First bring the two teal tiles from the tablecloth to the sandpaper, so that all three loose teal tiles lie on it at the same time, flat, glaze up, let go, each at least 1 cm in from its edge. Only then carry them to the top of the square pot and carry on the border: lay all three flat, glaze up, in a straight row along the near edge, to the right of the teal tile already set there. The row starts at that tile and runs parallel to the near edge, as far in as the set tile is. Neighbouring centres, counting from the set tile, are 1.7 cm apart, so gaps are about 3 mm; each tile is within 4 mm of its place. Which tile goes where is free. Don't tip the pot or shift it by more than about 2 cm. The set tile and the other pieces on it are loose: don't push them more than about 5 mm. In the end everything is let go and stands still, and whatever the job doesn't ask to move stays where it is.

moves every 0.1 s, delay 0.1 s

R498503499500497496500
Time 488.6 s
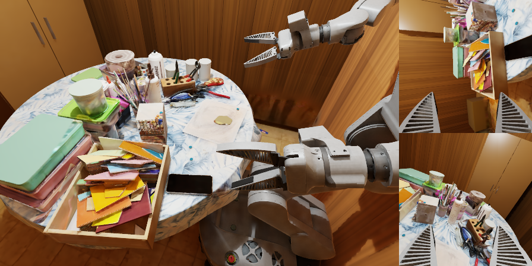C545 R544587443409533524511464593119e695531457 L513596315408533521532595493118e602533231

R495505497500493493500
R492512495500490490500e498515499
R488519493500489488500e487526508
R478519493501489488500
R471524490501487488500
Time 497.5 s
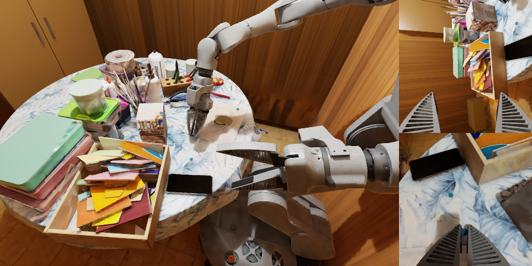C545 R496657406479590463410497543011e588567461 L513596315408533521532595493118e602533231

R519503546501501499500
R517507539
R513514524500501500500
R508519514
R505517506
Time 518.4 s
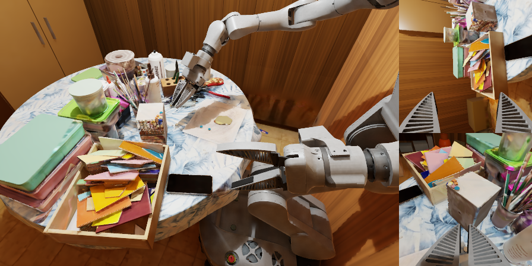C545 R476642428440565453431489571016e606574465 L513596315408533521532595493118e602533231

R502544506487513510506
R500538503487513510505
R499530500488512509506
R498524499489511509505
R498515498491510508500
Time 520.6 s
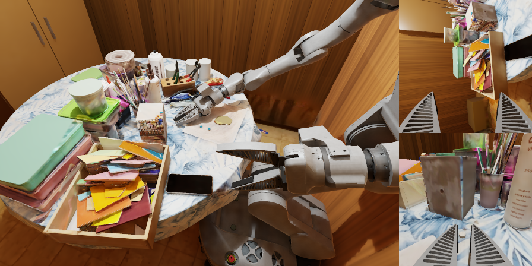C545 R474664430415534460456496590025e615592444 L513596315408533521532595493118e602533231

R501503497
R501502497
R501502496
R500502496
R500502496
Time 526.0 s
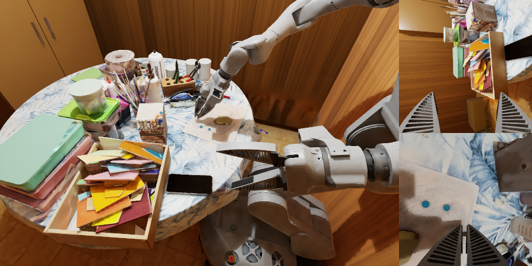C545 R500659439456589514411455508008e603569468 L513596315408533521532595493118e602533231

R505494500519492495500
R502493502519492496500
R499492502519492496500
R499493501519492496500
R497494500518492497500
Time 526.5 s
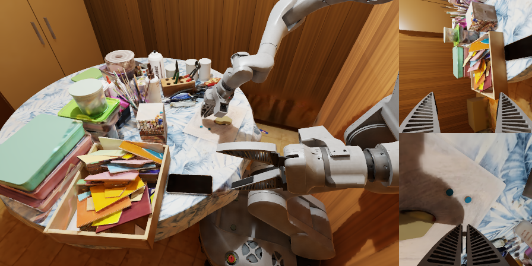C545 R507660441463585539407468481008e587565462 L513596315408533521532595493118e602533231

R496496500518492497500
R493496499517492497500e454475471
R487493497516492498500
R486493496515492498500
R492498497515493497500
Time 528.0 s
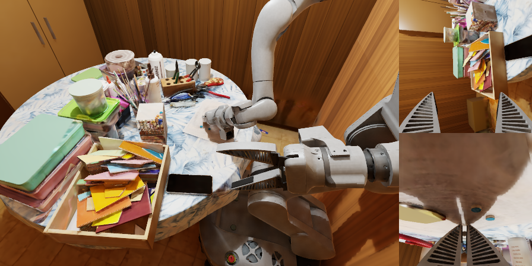C545 R507663441463562569412501452008e561557429 L513596315408533521532595493118e602533231

R496498501
R496498502
R497498502
R498498502
R498499501
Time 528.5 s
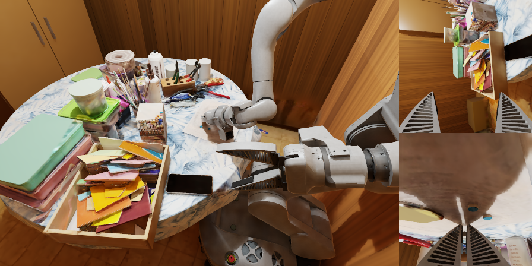C545 R506663441462562569413501451008e561556429 L513596315408533521532595493118e602533231

hold
hold
R500500500500500500518
R500500500500500500518
R500500500500500500511
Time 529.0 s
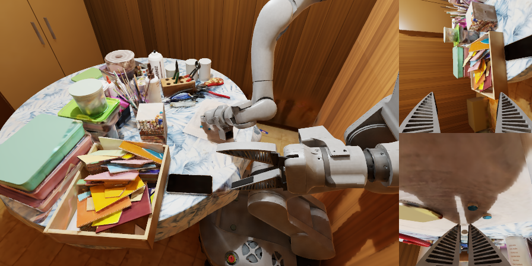C545 R506663441462561569413501451019e561556429 L513596315408533521532595493118e602533231

hold
hold
hold
hold
hold
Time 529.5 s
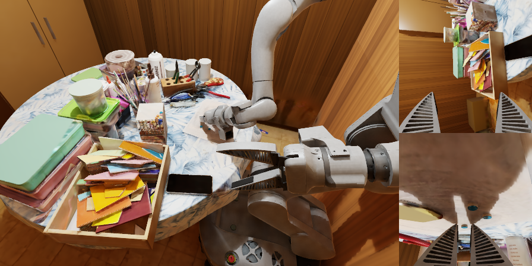C545 R506663441462561569413501451024e561556429 L513596315408533521532595493118e602533231

hold
R500495500
R500491500
R500493501496503500500
R501497501491506500500e496485513
R501498501487508500500e498483521
R497495500486508501500
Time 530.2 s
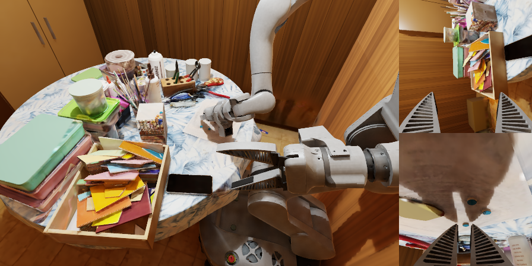C545 R506661440466569564410496456024e561551436 L513596315408533521532595493118e602533231

R500495503485510501500
R502496503483511500500
R502496504481512500500
R502496505480513500500
R503497505480513499500
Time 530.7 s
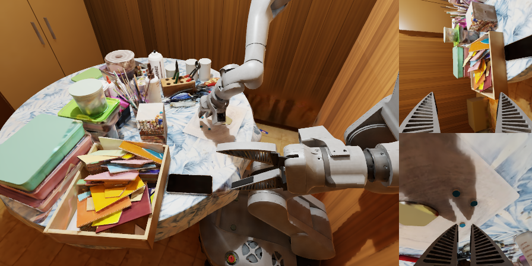C545 R505659439475586544404484477024e567547453 L513596315408533521532595493118e602533231

R505500504479513499500
R505502504479513499500
R506503506479513499500
R505504505478513499500
R505506505478513499500
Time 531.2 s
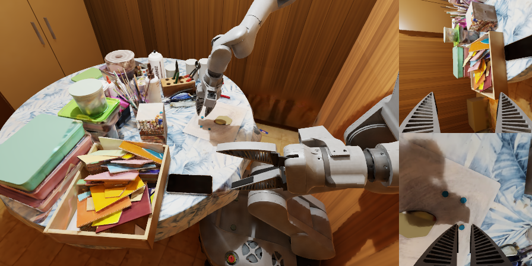C545 R505658439481597513402481506024e582548469 L513596315408533521532595493118e602533231

R505506506480513499500
R505506505481512499500
R504505504481512499500
R503505504482511499500
R503504503484510499500
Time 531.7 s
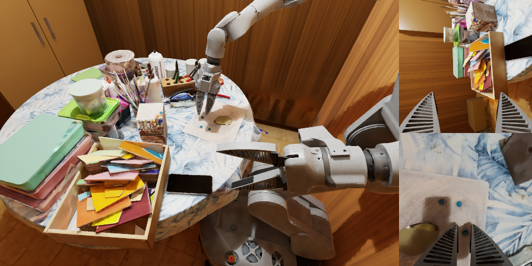C545 R505659439482597484405487530024e594551476 L513596315408533521532595493118e602533231

R502503502485509500500
R502502502487508500500
R502502502488507500500
R501501501493504500500
R502502501
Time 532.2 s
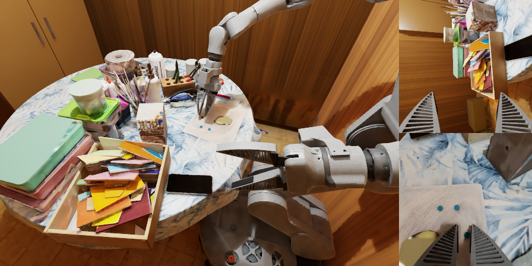C545 R506660440478591465411496545024e600553478 L513596315408533521532595493118e602533231

hold
hold
hold
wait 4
R499504502
R498508503
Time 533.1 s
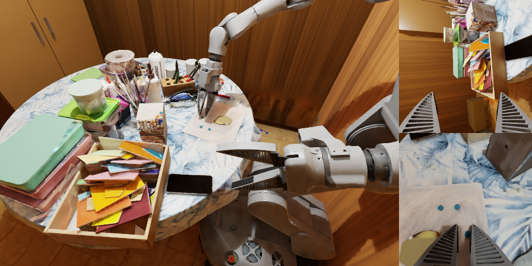C545 R506660440478591464411496545024e600553477 L513596315408533521532595493118e602533231

R499509503
R500509503
R500508503
R501507503
R502506502
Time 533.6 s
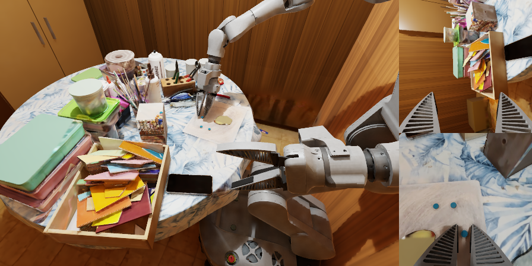C545 R504663441478590463411496545024e600555476 L513596315408533521532595493118e602533231

R502505502
R502505502
R503504502
R503504501
R503504501
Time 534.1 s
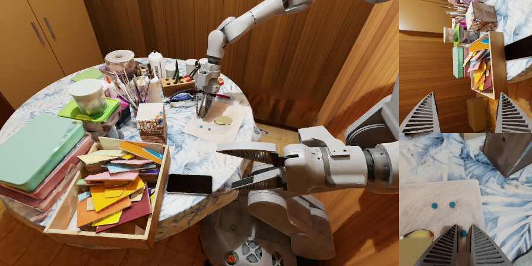C545 R504664441477590463411496545024e599555476 L513596315408533521532595493118e602533231

R503504501
R502502501
hold
hold
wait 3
R500501501500500500483
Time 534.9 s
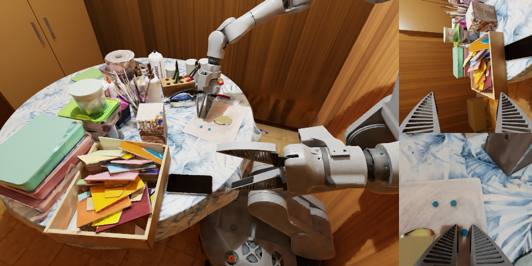C545 R505665441478591464411496545024e599555476 L513596315408533521532595493118e602533231

R500501501500501500483
R500500500500500500494
hold
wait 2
R500494500500500500504
R500488500
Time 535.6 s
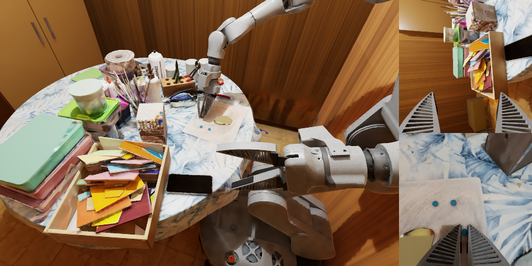C545 R505664441478591464411497545011e599555476 L513596315408533521532595493118e602533231

R498484500
R497484500
R497489500
R496493500
R496495499
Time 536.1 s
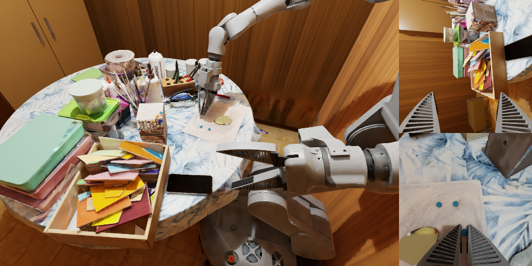C545 R506661442479591464411497545011e600553477 L513596315408533521532595493118e602533231

R496495499
R496495499
R497496499
R497497499
R498498500
R499498500
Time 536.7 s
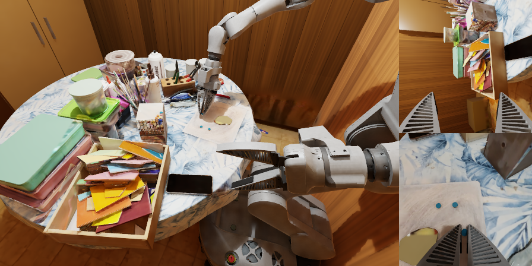C545 R505660441478591464411496545011e600553477 L513596315408533521532595493118e602533231

hold
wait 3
R497496498
R494492496
R487483491
R481475487
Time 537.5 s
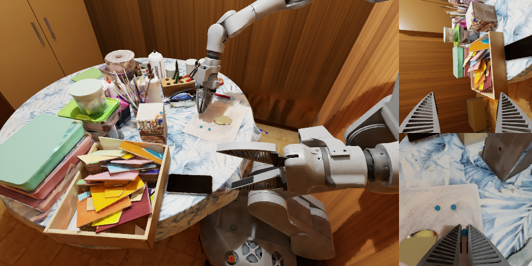C545 R503656440478591464411497545011e597552477 L513596315408533521532595493118e602533231

R473465481500499500500
R469459478
R465455478
R464455478500498501500
R463457476e465491479
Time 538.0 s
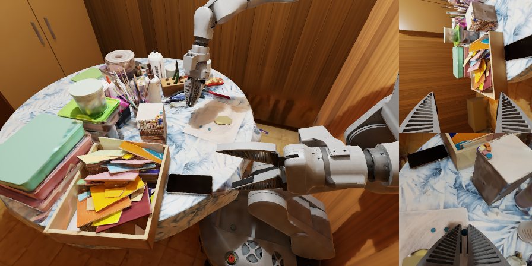C545 R490639431479591464410497544011e586547473 L513596315408533521532595493118e602533231

R461459475e463491474
R464473473
R463480473501499500500
R469491476
R475500479
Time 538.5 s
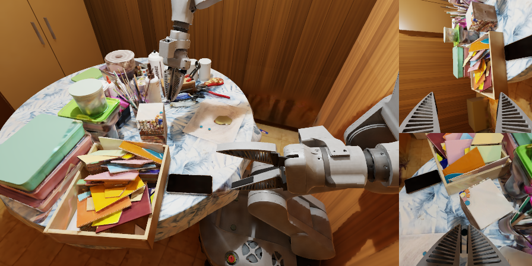C545 R470622418479590463410497544011e569543459 L513596315408533521532595493118e602533231

R485505486501498500500
R491505491
R496504497
R500504500
R501503502
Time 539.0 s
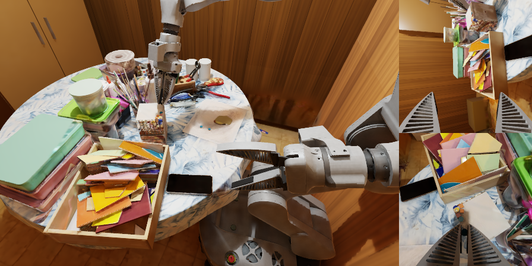C545 R465623413479590463410497542011e563543451 L513596315408533521532595493118e602533231

R501503503
R501504503
R501504503
R501502502
hold
hold
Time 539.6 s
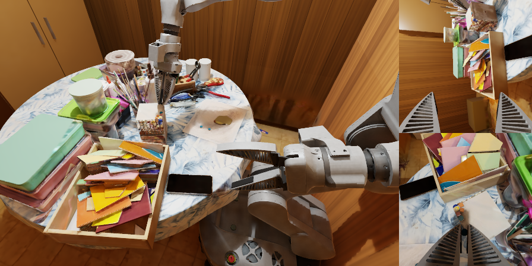C545 R465624414480591463409497542011e563543451 L513596315408533521532595493118e602533231

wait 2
R499502497
R497504494
R496506493
R497507493
R498507494
R499507495
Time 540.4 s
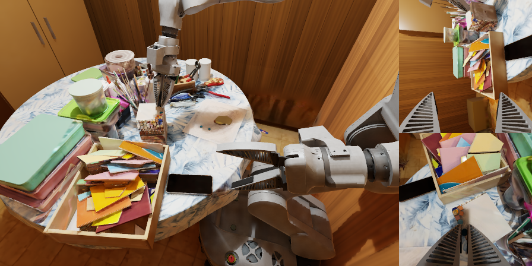C545 R464625411480591463409496542011e562543448 L513596315408533521532595493118e602533231

R500507497
R500507498
R500506499
R500504499e499496501
R500503500e499495502
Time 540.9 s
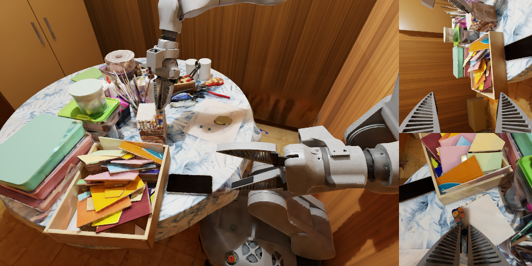C545 R464628411480591464409497542011e561544447 L513596315408533521532595493118e602533231

R500500500
R500500500
R500495500
R500495499
R500497499
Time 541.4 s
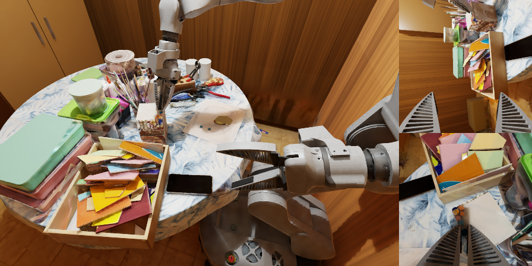C545 R464628411479591464409496542011e562543448 L513596315408533521532595493118e602533231

R501499498
R501499498
hold
hold
hold
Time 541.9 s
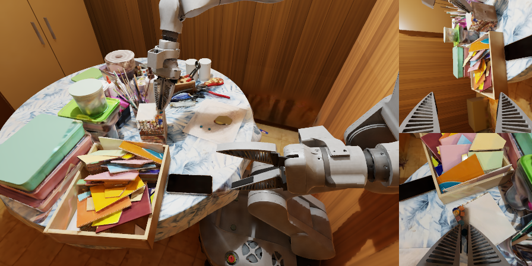C545 R464628411480591464409496542011e561543448 L513596315408533521532595493118e602533231

hold
R499499500
R498500499500499499500
R498500499
R498500499
hold
R499501501
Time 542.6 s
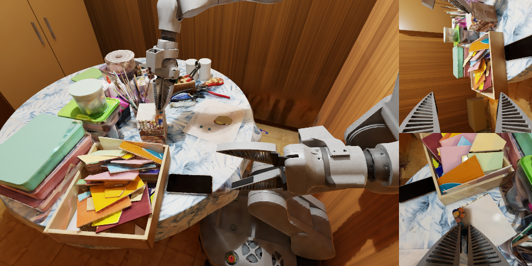C545 R464627410481591463409498542011e561543446 L513596315408533521532595493118e602533231

hold
hold
hold
hold
hold
R500500500500500500514
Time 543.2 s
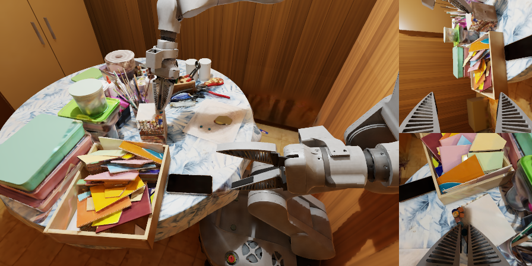C545 R464627410481591463409497541011e560543446 L513596315408533521532595493118e602533231

R500500500500500500507
hold
hold
hold
hold
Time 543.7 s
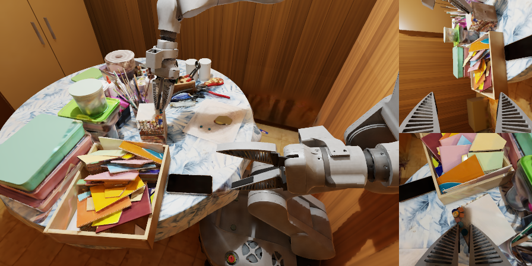C545 R464627410481591463409497541019e561542446 L513596315408533521532595493118e602533231

R500494500
R500489500
R512483507500501500500
R523479513
R535493521
R544509525499502501500
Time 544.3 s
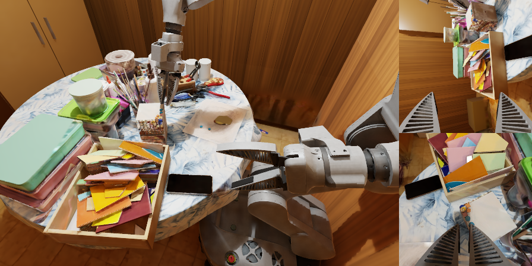C545 R470622413481591464409497541019e566540455 L513596315408533521532595493118e602533231

R547531522499503500500
R545543518499503499500
R542549512499502498505
R540551510499501499505
R538551508
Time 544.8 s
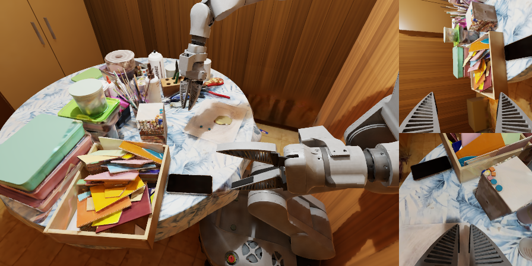C545 R490638422479591464410496543021e584546472 L513596315408533521532595493118e602533231

R536549506499502498500
R526540504
R520534502e516518499
R511524501e510515497
R508519500
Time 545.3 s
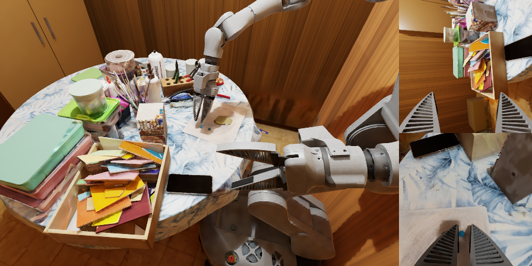C545 R503659425480591464410497544022e594554474 L513596315408533521532595493118e602533231

R502508499
R500503499
hold
hold
R499504500
R499507500
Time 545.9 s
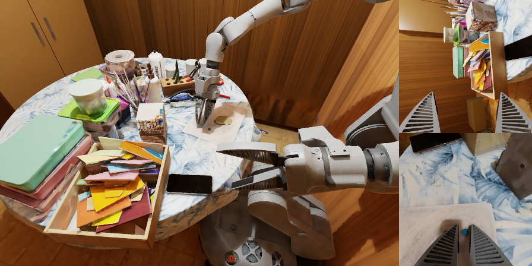C545 R503661425480591464410498544022e595556474 L513596315408533521532595493118e602533231

R499507500
R500507500
R501506500
R501506499
R501505499
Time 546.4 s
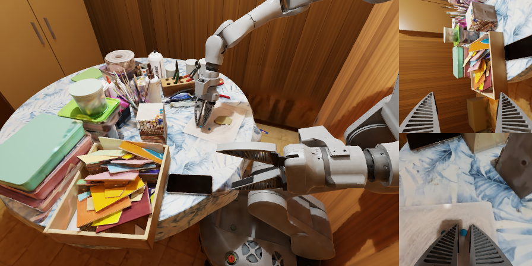C545 R503663425479591464411498545022e595557473 L513596315408533521532595493118e602533231

R502504500
R502503500
R502503500
R502503501
R502503501
hold
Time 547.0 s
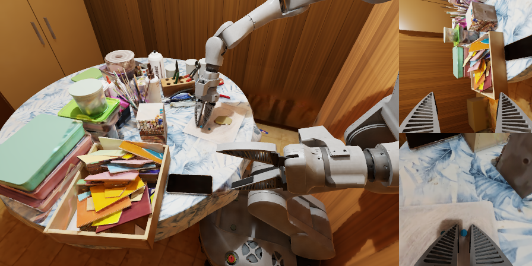C545 R503664425480591464411498545022e595558472 L513596315408533521532595493118e602533231

hold
hold
hold
R500500500500500500485
R500500500500500500485
R500500500500500500495
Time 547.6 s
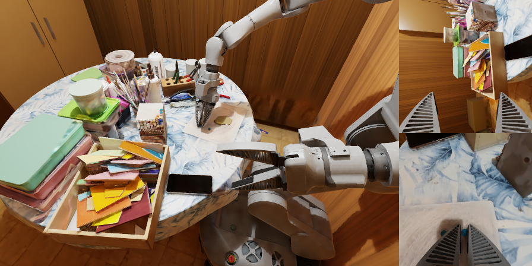C545 R503665425480591464411498545011e595558473 L513596315408533521532595493118e602533231

hold
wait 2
R500494500500500500504
R500488500
R499484500
R497483500
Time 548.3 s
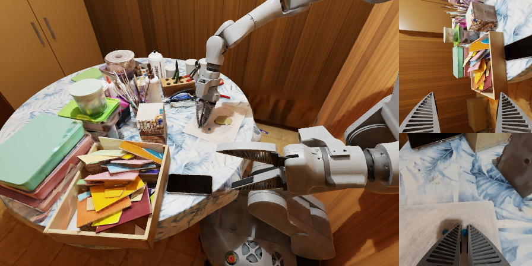C545 R504663425480591464410498544011e595557473 L513596315408533521532595493118e602533231

R497488499
R496492499
R497494498
R497494498
R497495498
R497495499
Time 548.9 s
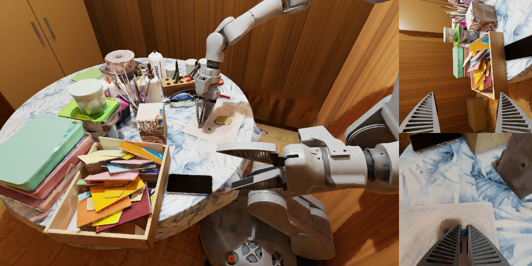C545 R504660425480591464410498544011e595556474 L513596315408533521532595493118e602533231

R498496499
R499497499
hold
hold
hold
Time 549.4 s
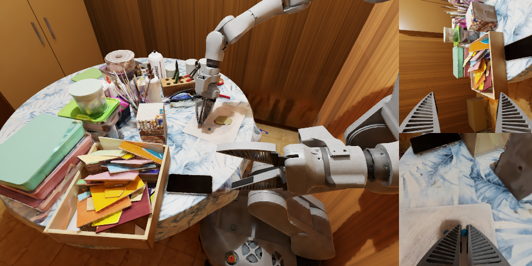C545 R503659425480591464410498545011e595555474 L513596315408533521532595493118e602533231

R496495499
R493490499
R485478496
R479469495
R470457493
R465450492
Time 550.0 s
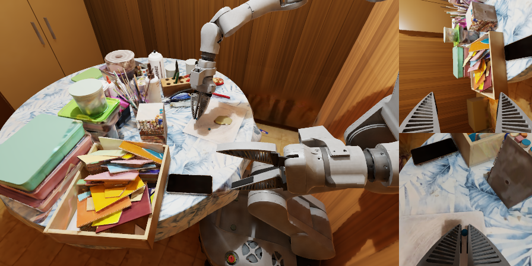C545 R497649423480591464410498545011e590552472 L513596315408533521532595493118e602533231

R461447490
R460448490
R456457491e465488475
R452465492e463489467
R461485492
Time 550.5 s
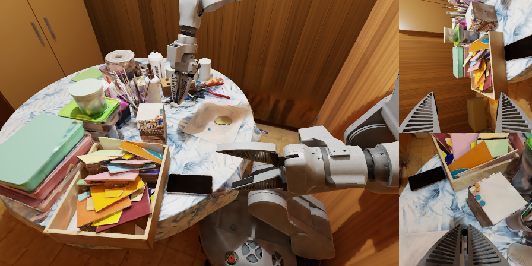C545 R478626419480591463411498545011e574544464 L513596315408533521532595493118e602533231

R464496493
R476503496
R485503496
R494504500
R499503501
